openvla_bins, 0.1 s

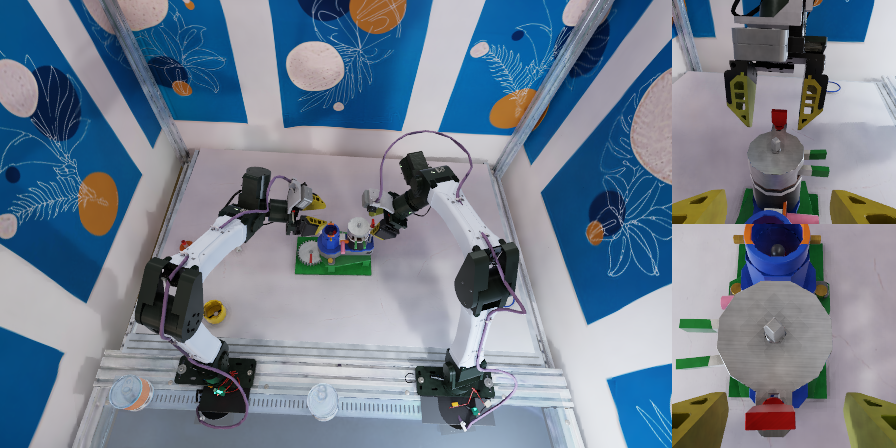R 106 -3 961, -65 41 64, 0 -84 54, 55. L -38 -24 896, 96 8 26, 8 83 -55, 48. Camera 991, 3 -55 -84

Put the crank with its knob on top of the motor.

128 128 127 128 128 128 152 128 128 128 128 128 128 133
